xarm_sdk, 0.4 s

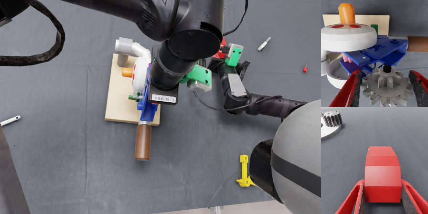R 570 -226 22, 91 -17 -38, -18 -98 0, 36. L 349 79 243, 6 -1 -100, -99 13 -6, 52. Camera 153 198 700, 31 -25 -92, -10 -97 24
right.set_servo_cartesian([570.2, -226.2, 22.2, -179.5, -67.8, -11.0])
right.set_gripper_position(332)
left.set_servo_cartesian([349.1, 79.0, 243.4, -176.4, -0.3, -97.7])
left.set_gripper_position(485)

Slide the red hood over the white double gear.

right.set_servo_cartesian([570.2, -226.3, 22.2, -179.3, -67.9, -11.2])
right.set_gripper_position(0)
left.set_servo_cartesian([351.9, 76.7, 240.5, -176.5, 0.2, -98.2])
left.set_gripper_position(108)
